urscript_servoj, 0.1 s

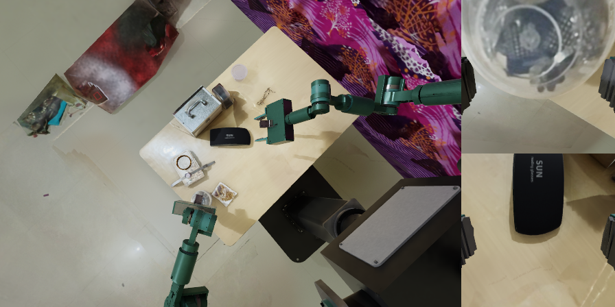R joints -66 91 61 -88 15 76 -5, 431 0 149, 33 43 -84, 79 -62 0, 80. L joints 63 60 -47 -97 -40 96 -7, 345 387 73, 1 0 -100, -76 -64 0, 79. Camera 325 233 1142, 10 -8 -99, -64 -77 0
servoj([-1.1434, 1.5867, 1.0575, -1.5389, 0.2691, 1.3247, -0.0794]) # right
rq_move(0) # right
servoj([1.0932, 1.0543, -0.8120, -1.6998, -0.7003, 1.6799, -0.1225]) # left
rq_move(3) # left

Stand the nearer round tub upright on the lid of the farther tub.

servoj([1.1499, 0.9720, -0.8782, -1.8575, -0.7353, 1.7312, -0.1444]) # left
rq_move(1) # left
